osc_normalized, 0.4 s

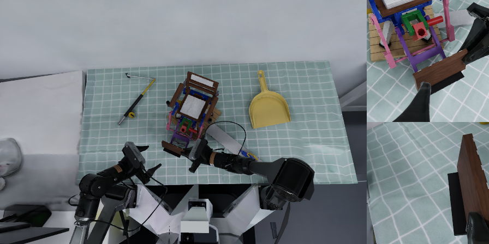R 166 48 115, 26 85 -47, 89 -39 -22, 10. L 125 158 243, 46 -61 -64, -80 -60 -1, 76. Camera 0 -11 1062, 30 6 -95, 1 -100 -6

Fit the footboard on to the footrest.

[0.000, 0.000, 0.000, 0.000, 0.000, 0.000, 1.00, 0.000, 0.000, 0.000, 0.000, 0.000, 0.000, -0.53]
